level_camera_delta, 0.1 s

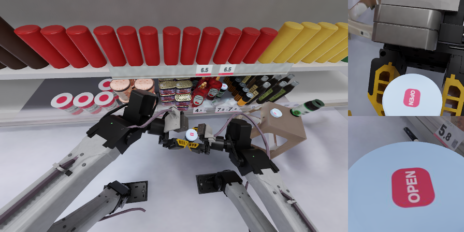R 86 420 122, -90 35 26, 28 1 96, 44. L 54 346 125, 92 40 -2, -3 2 -100, 70. Camera 572, 3 87 48, 100 -4 0

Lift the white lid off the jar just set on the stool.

R500500500500500500489 L512515502496498504499
